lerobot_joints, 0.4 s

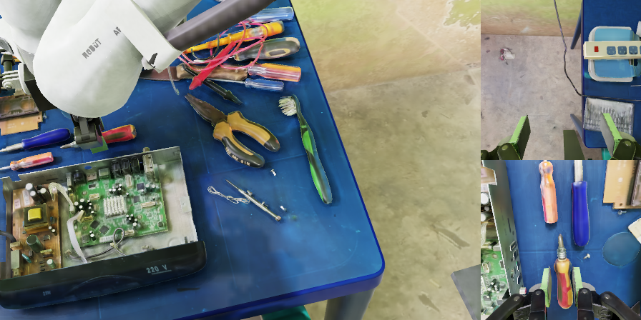R joints 38 39 14 -105 -15 142 -26, 408 26 26, 1 1 -100, 100 -4 1, 29. L joints 5 -62 7 -160 1 125 9, 350 530 400, 47 -2 -88, 0 -100 3, 87. Camera -109 -53 709, 52 -14 -85, -27 -96 -1
{"right_j1.pos": 37.6, "right_j2.pos": 39.0, "right_j3.pos": 14.1, "right_j4.pos": -104.7, "right_j5.pos": -15.5, "right_j6.pos": 141.8, "right_j7.pos": -26.0, "right_grip.pos": 34, "left_j1.pos": 4.6, "left_j2.pos": -62.1, "left_j3.pos": 6.7, "left_j4.pos": -160.0, "left_j5.pos": 0.6, "left_j6.pos": 125.2, "left_j7.pos": 9.3, "left_grip.pos": 100}

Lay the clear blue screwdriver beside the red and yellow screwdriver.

{"right_j1.pos": 32.6, "right_j2.pos": 29.3, "right_j3.pos": 15.2, "right_j4.pos": -113.5, "right_j5.pos": -12.6, "right_j6.pos": 140.9, "right_j7.pos": -26.6, "right_grip.pos": 34, "left_j1.pos": 4.6, "left_j2.pos": -62.1, "left_j3.pos": 6.7, "left_j4.pos": -160.0, "left_j5.pos": 0.6, "left_j6.pos": 125.2, "left_j7.pos": 9.3, "left_grip.pos": 100}
